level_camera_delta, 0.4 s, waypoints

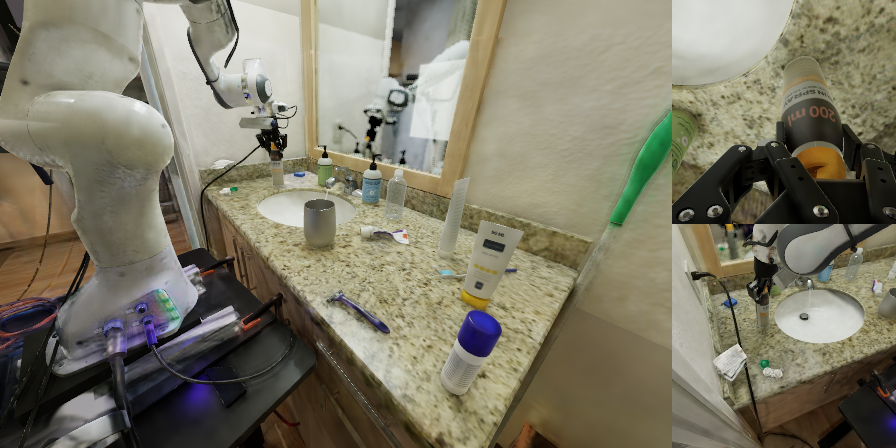R -259 187 1052, 9 97 23, -94 1 35, 49. Camera 327, 1 44 90, 100 -2 0

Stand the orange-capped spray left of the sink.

R500500499500500500467
